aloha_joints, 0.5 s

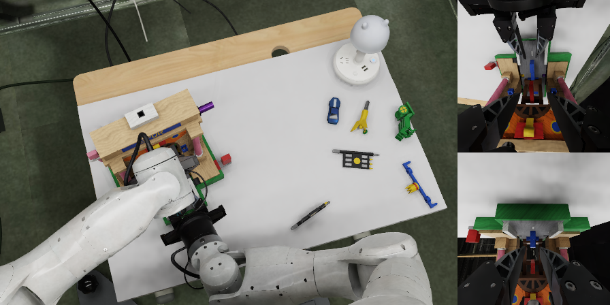R joints -68 -63 2 -88 -129 11 55, 379 -3 99, 85 17 -49, -20 98 0, 25. L joints 46 -68 -17 -95 66 -14 -84, 424 16 187, 37 4 -93, -15 99 -1, 50. Camera 83 -37 1230, 31 -8 -95, -26 -96 0
[0.796, -1.193, -0.297, -1.666, 1.149, -0.239, -1.467, 0.62, -1.181, -1.097, 0.034, -1.530, -2.248, 0.192, 0.968, 0.32]

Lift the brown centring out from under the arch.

[0.746, -1.230, -0.225, -1.578, 1.128, -0.168, -1.425, 0.63, -1.181, -1.097, 0.034, -1.530, -2.248, 0.192, 0.968, 0.33]
